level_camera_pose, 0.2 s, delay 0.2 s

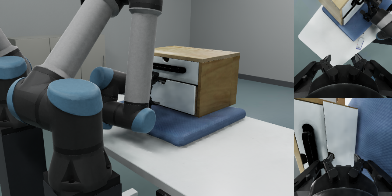R 46 290 1092, 68 34 65, -24 94 -23, 75. L -225 77 1233, 1 100 1, -1 1 -100, 85. Camera 396, 0 28 96, 100 0 0
R512573523568534565476594477075 L444519558501600501499501400085

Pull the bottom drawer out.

R510574522568535564475594476075
